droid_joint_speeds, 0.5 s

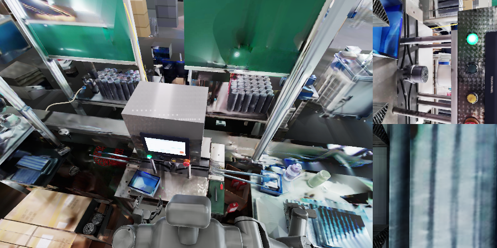R joints 2 -49 -8 -50 -123 20 -57, 229 -695 18, -4 -20 -98, -99 16 1, 105. L joints 73 13 7 -149 10 -4 -1, 264 224 319, 95 -16 -26, -17 -99 0, 105. Camera -106 -2 1402, 66 3 -75, 3 -100 -1

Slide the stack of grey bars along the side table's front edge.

[0.68, 0.16, -0.32, -1.06, 0.02, -0.36, -0.31, 0.04, 0.00, 0.00, 0.00, 0.00, 0.00, 0.00, 0.00, 0.00]
